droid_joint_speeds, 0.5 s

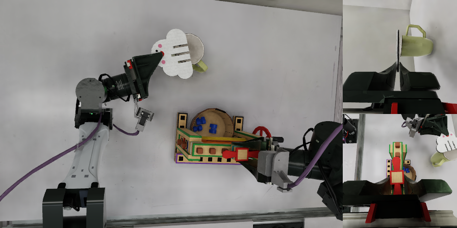R joints 22 99 85 -42 -51 -51, 335 -44 195, 2 85 -53, 100 -2 0, 31. L joints -2 135 78 58 70 87, 557 151 129, 33 -94 -2, -4 0 -100, 6. Camera 449 208 702, -5 -17 -98, 4 -99 16

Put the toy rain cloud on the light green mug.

[0.00, 0.00, 0.00, 0.00, 0.00, 0.01, 0.77, -0.07, 0.05, 0.07, -0.04, -0.07, 0.02, 1.00]
